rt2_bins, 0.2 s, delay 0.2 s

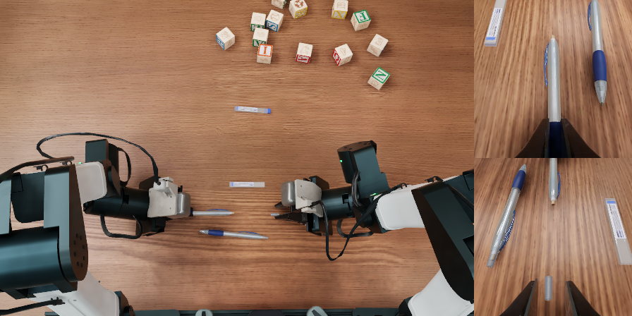R 213 -38 18, -1 84 -54, 100 -1 -2, 21. L 215 145 15, -2 -80 -60, -100 1 1, 10. Camera 30 54 898, 32 -1 -95, -1 -100 0

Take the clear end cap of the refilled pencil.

0 128 128 128 128 128 128 196 128 128 128 128 128 128 235
